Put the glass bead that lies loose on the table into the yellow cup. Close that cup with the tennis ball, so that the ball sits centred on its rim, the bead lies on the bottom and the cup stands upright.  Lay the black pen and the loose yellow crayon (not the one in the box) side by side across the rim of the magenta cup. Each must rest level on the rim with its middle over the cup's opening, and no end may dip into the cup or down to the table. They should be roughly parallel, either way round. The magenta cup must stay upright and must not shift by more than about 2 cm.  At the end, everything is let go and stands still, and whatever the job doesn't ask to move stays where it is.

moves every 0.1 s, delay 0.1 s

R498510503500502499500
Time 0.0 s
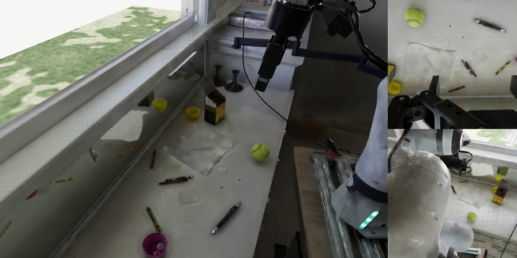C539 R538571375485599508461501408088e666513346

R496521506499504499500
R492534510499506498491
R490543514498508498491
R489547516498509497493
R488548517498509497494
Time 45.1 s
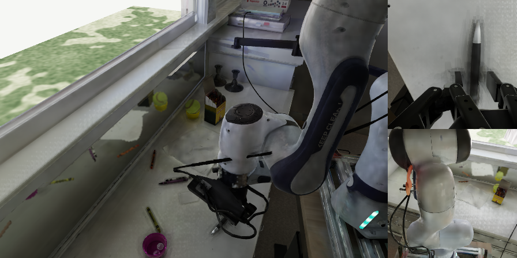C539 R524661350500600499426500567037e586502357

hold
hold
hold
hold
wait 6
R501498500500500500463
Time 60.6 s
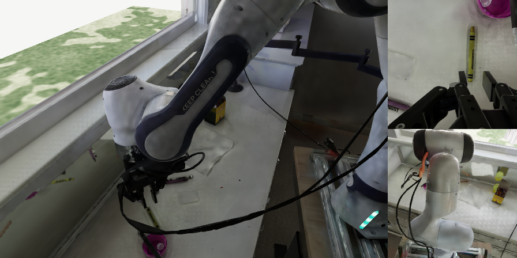C539 R471651353508599490415501447027e563518366

R503523489501503502500
R501522492501503502500
R499519494501502502500
R498518494501502502500
R497516494502502502500
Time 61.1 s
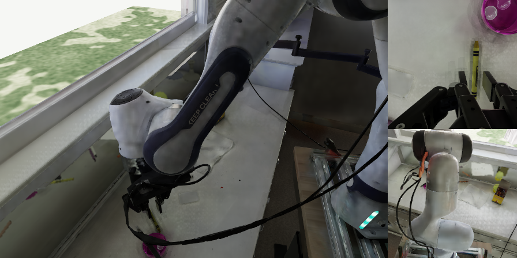C539 R474657349508599490415502448027e561519365

R497515495502502502500
R497515496502501502500
R496515498502501502500
R496513500502501502500
R496511501502501502500
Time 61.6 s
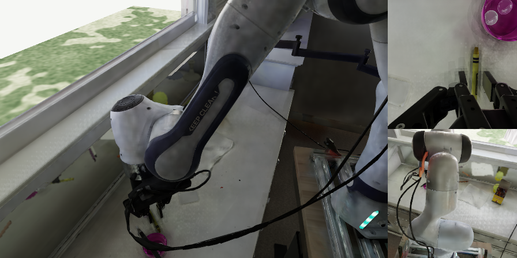C539 R474660348508599489415502448027e560520365

R495509501502501503500
R495508501502501503500
R495507501502501502500
R496508501502501502500
R497507501
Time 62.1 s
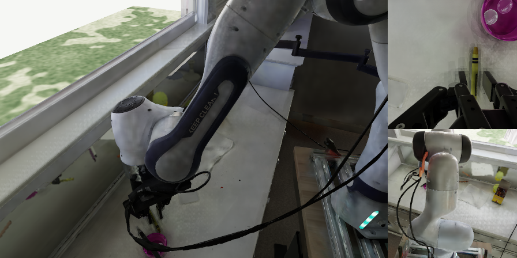C539 R474660348507599489414501448027e560520365

R498506501
R499503502
R500500502
R500499502
R500498502
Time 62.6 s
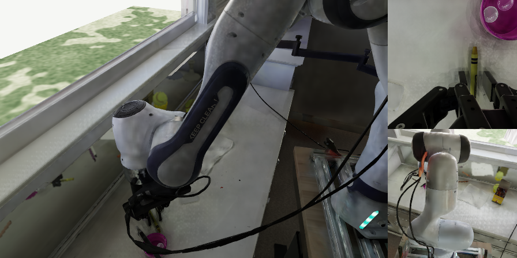C539 R473662348506599491414500449027e559521364

hold
hold
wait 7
R500499499500500500473
R501499499500500500473
R501500499500500500476
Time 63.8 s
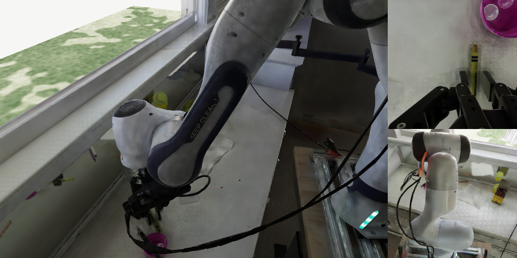C539 R473662348506599491414500449020e559521364

R501500499500500500485
R501500499500500500494
R501500499500500500494
R501500499500500500494
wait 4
R501490499
R501481499
R501463498502499501494
R503449497503498501494
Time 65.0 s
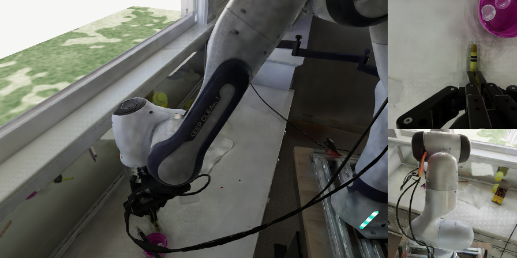C539 R472660348505600491414500449007e560520363

R505455487503494500494
R507467480502492500494
R508482477501491499494
R508493480500491498494
R506498484499492497494
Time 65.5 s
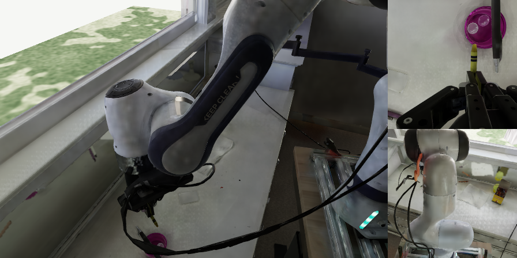C539 R473646342503600494418499443007e567513360

R504499489499492497494
R502498491498492498494
R500497492498492498494
R500497492498492498494
R499496491498493497494
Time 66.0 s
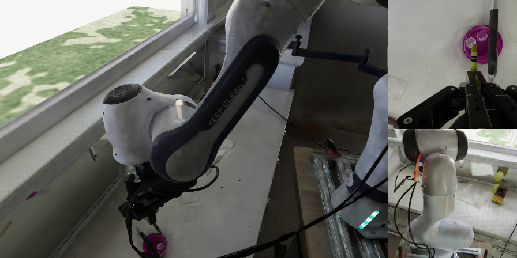C539 R475646337505600494422500437006e567513359

R498496492498494498494
R497496494498495498494
R497497497498496498494
R497498498498497498494
R496498499498497498494
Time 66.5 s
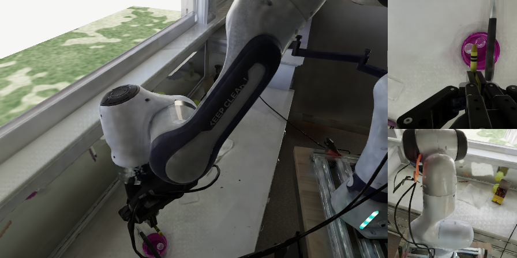C539 R475645335506600494425501434006e568513359

R496498499498497499494
R496499498498498499494
R497501498
R498502498
R498503499
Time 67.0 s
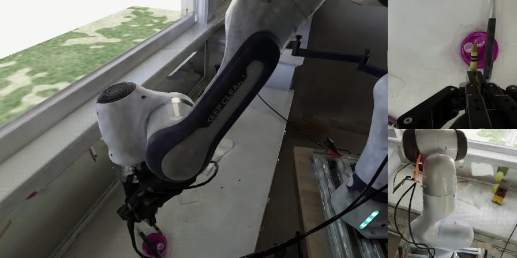C539 R475644335507600494427501432006e567513359

R499504499
R499504500
R499502500
hold
hold
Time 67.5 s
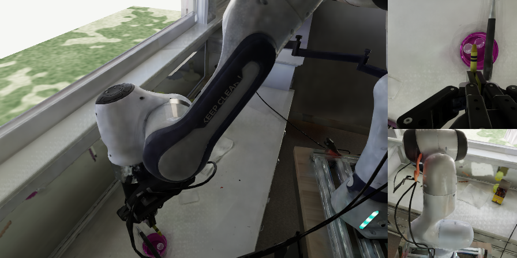C539 R474645335508599492426501432006e567514359

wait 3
R505506495
R509511491
R511515489
R512516489
R510515490
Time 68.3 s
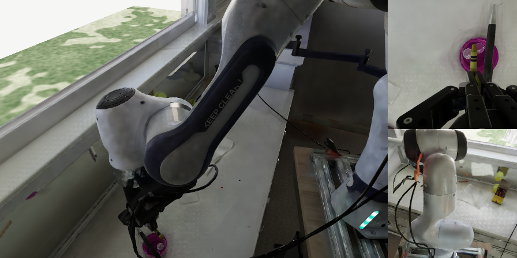C539 R476647333509599492427501432006e566514359

R509513492
R507510493
R507509493
R506508494501502502494
R505508495501502502494
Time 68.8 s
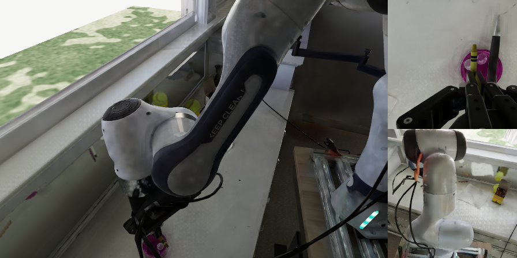C539 R478651330509599491428501431006e565515359

R504508497501502502494
R503507498501502502494
R502505498502502501494
R502504499502502501494
R501503499502502502494
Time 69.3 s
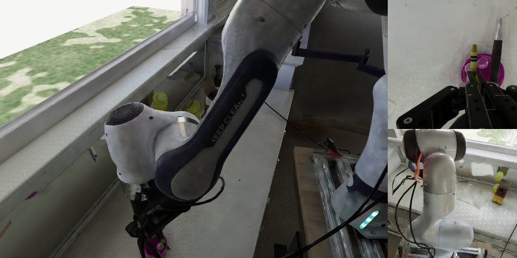C539 R479652330509599491428501431006e565515358

R501502499502502502494
R501502499502502502494
R502502500
R502502502
R501501504
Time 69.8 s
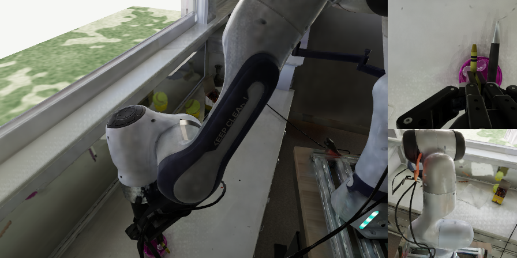C539 R479653328508599491427500432006e565515358

R500499504
R500498504
R501498503
R501498502
R501498501
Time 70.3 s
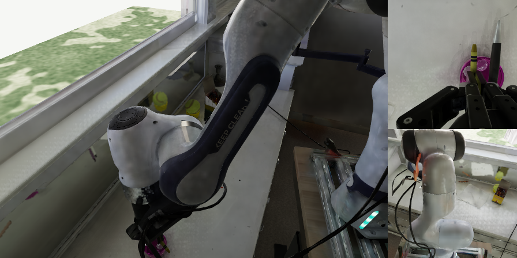C539 R479653329507599493426500432006e565515358

R501498500
R501498500
R501498499
hold
hold
hold
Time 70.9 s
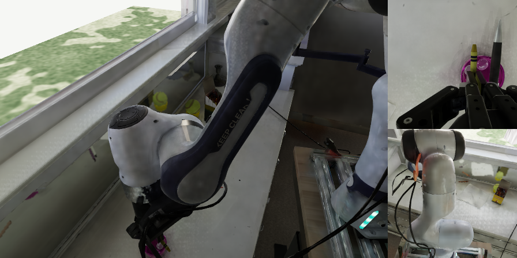C539 R479653330507599493427500432006e565515358

R500500500499500499514
R500501500499501499508
R500500500499501499507
hold
hold
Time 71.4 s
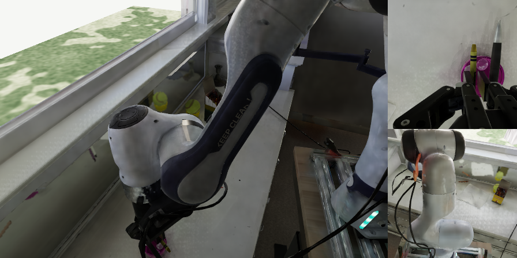C539 R479653329507599493427500432014e565515358

hold
hold
hold
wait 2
R499500498
R499490499
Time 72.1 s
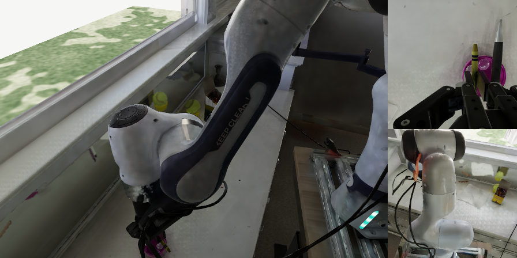C539 R480653330508599492426501433014e565515358

R498480499
R495460503500499500527
R492444508500498501527
R488435514500498501540
R485432519500498501540
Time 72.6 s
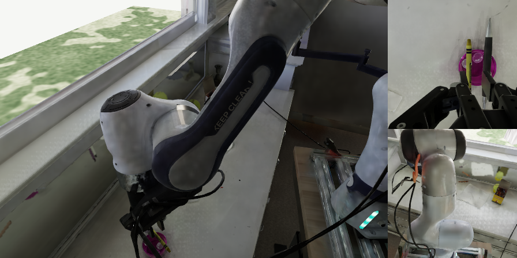C539 R478643331508599492425501434029e569512358

R489453515500498501540
R494475509500498500540
R499494503500498500537
R500503499499498500528
R500504499499498500520
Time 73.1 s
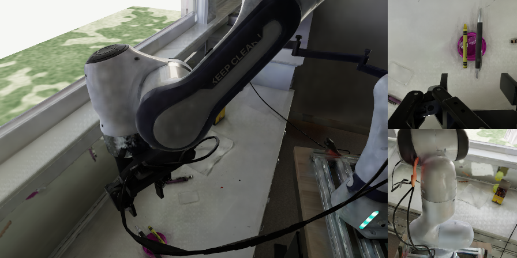C539 R474627335508599493425501433073e575508358

R500504499499498500511
R500504499
R499504500
R499503500
R499502500
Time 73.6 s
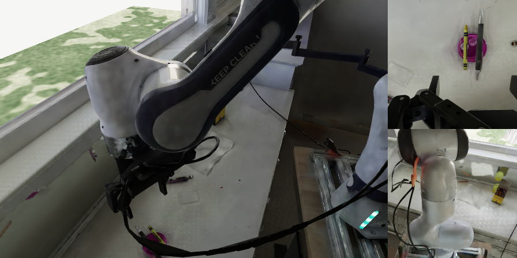C539 R475628335508599492427501432088e575508358

hold
R498500500
R498499500
R498499500
R498499500
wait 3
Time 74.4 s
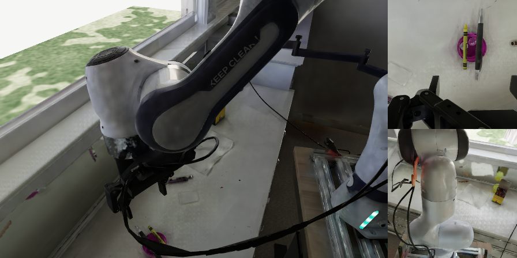C539 R474629335508599492427500432088e574508359

hold
hold
hold
hold
hold
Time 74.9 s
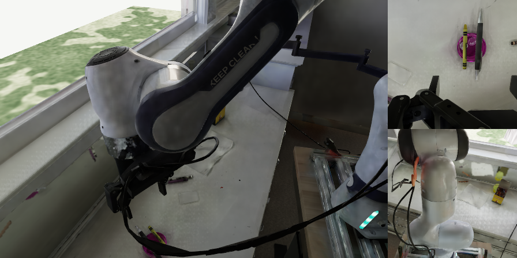C539 R474629335508599492427500432088e574508359

hold
hold
hold
hold
hold
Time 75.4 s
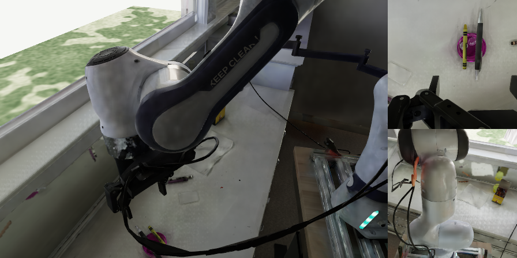C539 R474629335508599492427500432088e574508359

done
